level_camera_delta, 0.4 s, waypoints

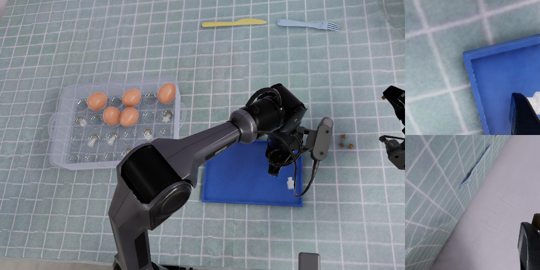R 213 717 363, -41 35 84, -49 -86 11, 7. L 4 831 301, -2 100 -2, -33 -3 -95, 25. Camera 863, -19 90 39, 98 21 0

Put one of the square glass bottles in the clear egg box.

R500500500500500500495 L500514500500502500496
